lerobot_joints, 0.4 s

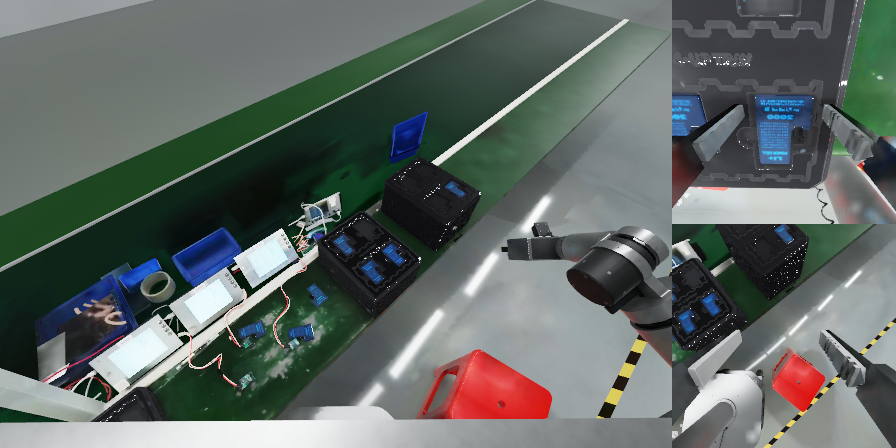R joints 121 -72 53 96 13 -83 -144, 501 -430 365, 55 0 -83, 2 -100 1, 68. L joints -49 -78 122 -102 22 62 -86, 121 434 79, 8 9 -99, 69 -73 -1, 67. Torso joints 170. Base. Camera 83 -1 985, 62 0 -78, -1 -100 -1
{"right_j1.pos": 121.1, "right_j2.pos": -71.6, "right_j3.pos": 52.7, "right_j4.pos": 95.9, "right_j5.pos": 12.8, "right_j6.pos": -82.8, "right_j7.pos": -143.7, "right_grip.pos": 87, "left_j1.pos": -49.2, "left_j2.pos": -78.5, "left_j3.pos": 122.3, "left_j4.pos": -101.6, "left_j5.pos": 22.2, "left_j6.pos": 61.8, "left_j7.pos": -85.7, "left_grip.pos": 86, "t1.pos": 169.8, "forward.pos": 0.0, "left.pos": 0.0, "turn_left.pos": 0.0}

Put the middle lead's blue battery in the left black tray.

{"right_j1.pos": 121.1, "right_j2.pos": -71.6, "right_j3.pos": 52.7, "right_j4.pos": 95.8, "right_j5.pos": 12.8, "right_j6.pos": -82.8, "right_j7.pos": -143.7, "right_grip.pos": 86, "left_j1.pos": -48.0, "left_j2.pos": -77.9, "left_j3.pos": 122.8, "left_j4.pos": -106.6, "left_j5.pos": 22.2, "left_j6.pos": 65.0, "left_j7.pos": -85.1, "left_grip.pos": 85, "t1.pos": 169.8, "forward.pos": -0.3, "left.pos": 0.1, "turn_left.pos": 0.0}
